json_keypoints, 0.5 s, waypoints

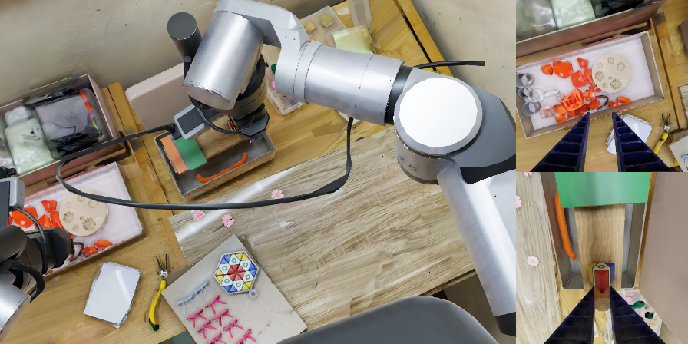R 467 -57 85, 0 -1 -100, 99 14 0, 19. L 367 303 112, 34 -6 -94, -17 -99 0, 30. Camera 181 19 957, 21 -7 -97, -32 -95 0
{"right": {"points": [467.1, -56.5, 205.2, 447.7, -60.0, 85.3, 486.3, -54.4, 85.2]}, "left": {"points": [326.2, 310.0, 224.5, 362.4, 278.6, 111.7, 371.0, 328.1, 111.9]}}

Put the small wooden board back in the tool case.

{"right": {"points": [469.7, -57.2, 184.5, 457.5, -59.9, 64.5, 482.2, -56.3, 64.5]}, "left": {"points": [326.2, 310.3, 224.3, 362.5, 279.2, 111.5, 371.1, 328.1, 111.7]}}
